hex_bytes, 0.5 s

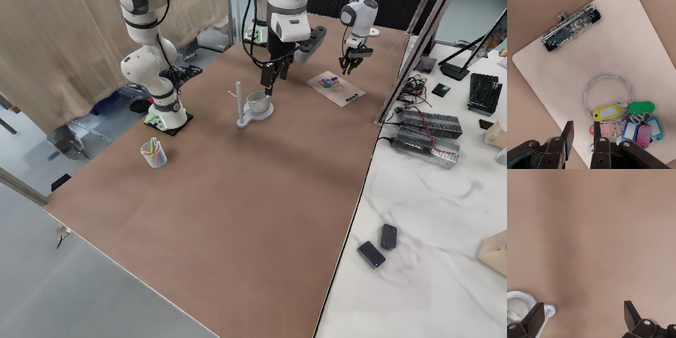R 58 415 609, -6 100 4, -52 0 -85, 88. L 535 772 1267, -2 100 1, -100 -2 -9, 25. Camera 868, -2 81 59, 100 2 0

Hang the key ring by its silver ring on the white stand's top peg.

80080080080080080000C8318019387FE7EA8ABB5A
